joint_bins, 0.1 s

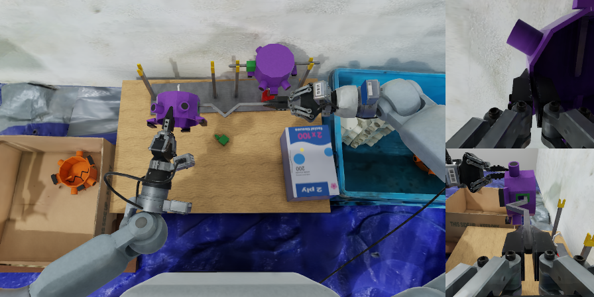R joints 5 27 -60 85 67 23 -59, 467 -100 474, 7 98 -18, 99 -5 12, 7. L joints 72 -38 15 -125 44 42 -30, 447 136 484, 97 -17 15, 12 -17 -98, 4. Camera 143 1 1184, 28 1 -96, 0 -100 -2

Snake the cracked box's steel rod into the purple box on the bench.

127 130 128 129 127 128 131 0 128 128 128 128 128 128 128 0
